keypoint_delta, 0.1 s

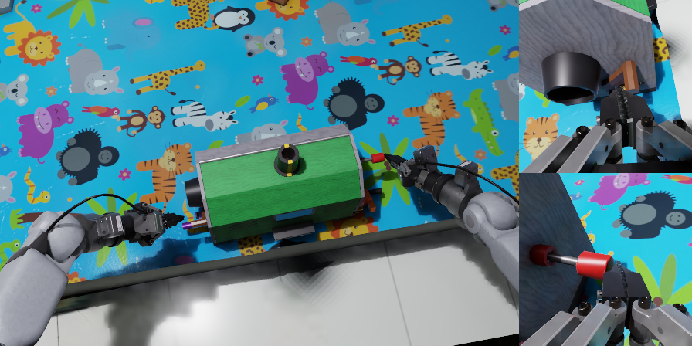R 303 1253 519, -52 56 64, 84 23 49, 0. L -176 1226 359, 65 69 33, 20 26 -94, 0. Camera 1605, 0 93 36, 100 0 0

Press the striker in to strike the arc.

R500500500 L501502499500499500500499500
